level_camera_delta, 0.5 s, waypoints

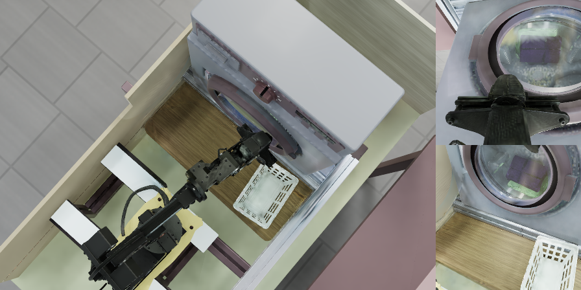R 99 1110 150, 49 78 38, -64 3 77, 0. Camera 1412, 0 99 12, 100 0 0

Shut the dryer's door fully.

R480468493513497486551
